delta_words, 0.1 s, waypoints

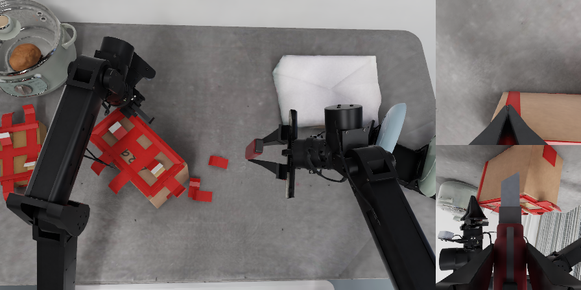R 107 630 196, -85 50 16, -6 19 -98, 28. L -171 741 351, 9 97 22, 74 8 -67, 0. Camera 880, 5 95 32, 100 -5 0

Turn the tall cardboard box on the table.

R right 0 tipaway 0 close 28 L left 49 down 11 near 17 tipnear 3 tipleft 2
